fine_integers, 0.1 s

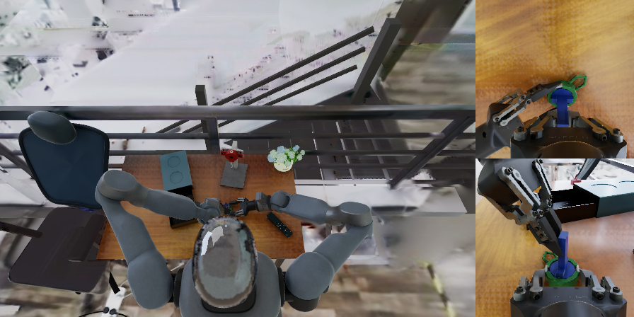R 416 30 12, 9 86 -50, 99 -10 0, 52. L 412 36 58, 47 -20 -86, 37 93 -1, 17. Camera -94 -32 1268, 55 1 -84, -1 -100 -1
41646,2979,1190,-16839,-15126,-9625,5176,41205,3574,5838,4954,25718,-1487,1748

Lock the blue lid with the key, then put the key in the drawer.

41645,2979,1190,-16839,-15126,-9625,1055,41041,3919,5644,6886,25442,-1925,0
